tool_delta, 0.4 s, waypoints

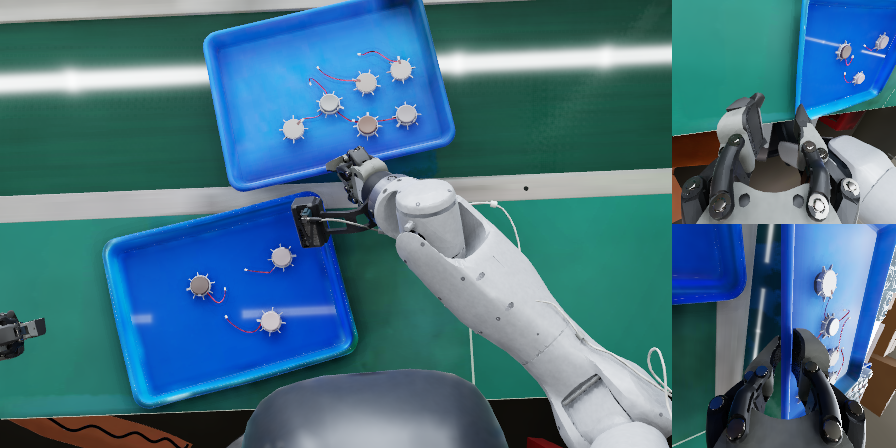R 9 1207 308, -44 75 50, -22 -63 75, 11. L -417 1153 66, 40 88 25, 87 -45 22, 28. Camera 1294, 0 98 18, 100 0 0

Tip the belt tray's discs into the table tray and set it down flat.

R517514471505501463489 L500500500500500500499
